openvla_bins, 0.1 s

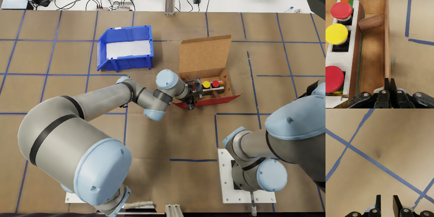R 648 -31 883, -1 31 95, -83 52 -19, 20. L 160 -35 926, 49 24 84, 15 92 -35, 4. Camera 959, 1 -31 -95

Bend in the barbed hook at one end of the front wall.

115 124 129 128 120 104 58 128 128 128 128 128 128 0
